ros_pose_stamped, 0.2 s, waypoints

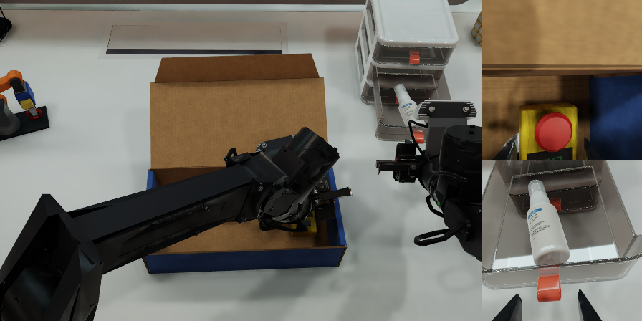R 472 -294 78, 86 -6 -51, -6 -100 1, 39. L 390 -103 24, 41 -29 -87, 2 -95 32, 45. Camera 11 -7 698, 58 0 -82, 0 -100 0
right_pose: {position: {x: 0.4725, y: -0.2937, z: 0.0783}, orientation: {x: 0.867, y: -0.025, z: 0.497, w: 0.020}}
right_gripper: {position: 0.0387}
left_pose: {position: {x: 0.3901, y: -0.1027, z: 0.0243}, orientation: {x: 0.965, y: 0.044, z: 0.206, w: 0.158}}
left_gripper: {position: 0.0454}

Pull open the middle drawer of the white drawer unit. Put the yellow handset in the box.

right_pose: {position: {x: 0.4723, y: -0.2937, z: 0.0780}, orientation: {x: 0.867, y: -0.025, z: 0.497, w: 0.020}}
right_gripper: {position: 0.0397}
left_pose: {position: {x: 0.3913, y: -0.1038, z: 0.0264}, orientation: {x: 0.964, y: 0.044, z: 0.208, w: 0.160}}
left_gripper: {position: 0.0453}
